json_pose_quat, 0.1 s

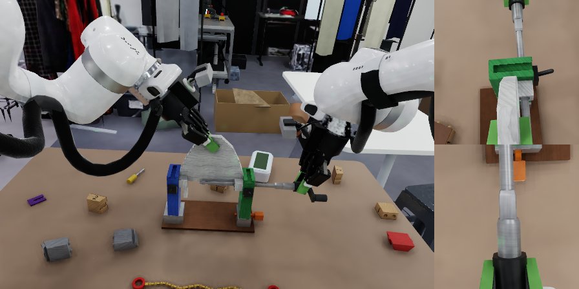R 497 -225 145, 0 26 -96, 100 -2 0, 25. L 514 2 239, -2 -70 -71, -100 1 2, 15. Camera -115 16 593, 87 -3 -49, -1 -100 6
{"right": {"position": [0.497, -0.225, 0.145], "rotation": [0.093, -0.706, -0.695, -0.094], "gripper": 0.025}, "left": {"position": [0.514, 0.002, 0.239], "rotation": [0.273, 0.655, -0.655, 0.261], "gripper": 0.015}}

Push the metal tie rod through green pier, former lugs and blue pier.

{"right": {"position": [0.498, -0.218, 0.145], "rotation": [0.094, -0.707, -0.695, -0.094], "gripper": 0.000}, "left": {"position": [0.515, 0.003, 0.239], "gripper": 0.000}}
